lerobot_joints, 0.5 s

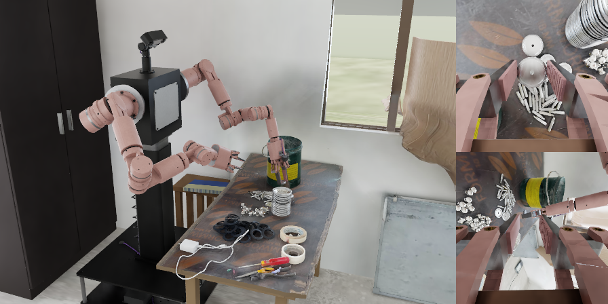R joints -56 55 49 -109 67 39 -103, 393 -37 246, 30 84 -46, 15 43 89, 27. L joints -128 -100 121 -77 -11 91 -26, 532 181 102, 27 -13 -95, -42 -91 1, 40. Camera 939 -1676 929, -32 88 -34, 94 34 0
{"right_j1.pos": -55.6, "right_j2.pos": 54.6, "right_j3.pos": 49.1, "right_j4.pos": -108.8, "right_j5.pos": 67.0, "right_j6.pos": 39.4, "right_j7.pos": -103.1, "right_grip.pos": 33, "left_j1.pos": -127.6, "left_j2.pos": -99.9, "left_j3.pos": 121.4, "left_j4.pos": -76.9, "left_j5.pos": -11.5, "left_j6.pos": 90.8, "left_j7.pos": -25.7, "left_grip.pos": 49}

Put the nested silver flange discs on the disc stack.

{"right_j1.pos": -55.6, "right_j2.pos": 54.6, "right_j3.pos": 49.1, "right_j4.pos": -108.8, "right_j5.pos": 67.0, "right_j6.pos": 39.4, "right_j7.pos": -103.1, "right_grip.pos": 34, "left_j1.pos": -128.2, "left_j2.pos": -100.3, "left_j3.pos": 121.4, "left_j4.pos": -73.9, "left_j5.pos": -11.5, "left_j6.pos": 88.6, "left_j7.pos": -25.3, "left_grip.pos": 42}
